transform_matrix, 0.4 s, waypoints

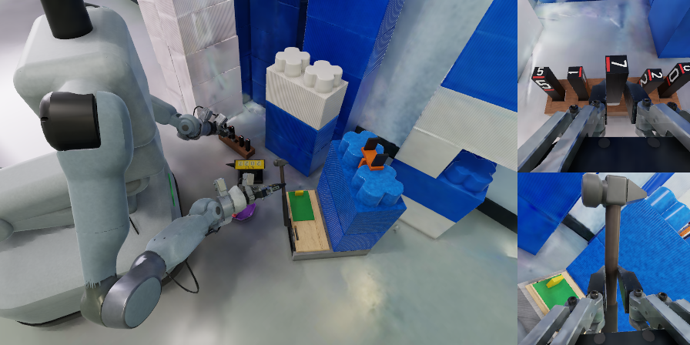R 429 -160 257, 99 11 -11, 16 -66 74, 14. L 370 323 113, 70 32 -64, 42 -91 0, 18. Camera 160 -642 1022, 21 58 -79, 94 -35 0
right matrix: -0.010 0.158 0.987 0.429 0.747 -0.655 0.113 -0.160 0.665 0.739 -0.112 0.257; gripper: 0.014
left matrix: 0.583 0.420 0.696 0.370 0.273 -0.908 0.318 0.323 0.765 0.004 -0.644 0.113; gripper: 0.018

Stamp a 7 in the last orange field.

right matrix: 0.286 0.034 0.957 0.431 0.484 -0.867 -0.114 -0.228 0.827 0.496 -0.265 0.236; gripper: 0.000
left matrix: 0.583 0.421 0.695 0.370 0.276 -0.907 0.318 0.323 0.764 0.007 -0.645 0.113; gripper: 0.000
